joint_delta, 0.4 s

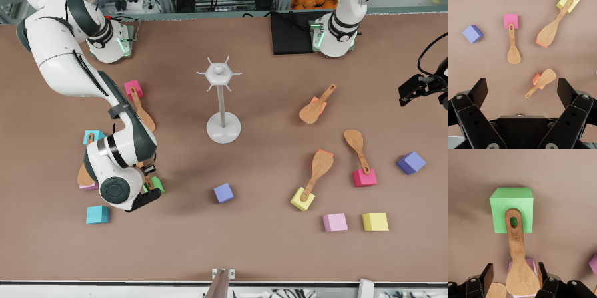R joints 15 53 10 -61 -9 91 -2, 622 -296 121, -34 -17 -92, 45 -89 0, 61. L joints -2 -2 -3 -91 2 90 -6, 546 497 493, 0 3 -100, 1 -100 -3, 88. Camera 849 48 1079, -31 -3 -95, 0 100 -3

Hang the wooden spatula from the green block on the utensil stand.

R510535498543488491479499
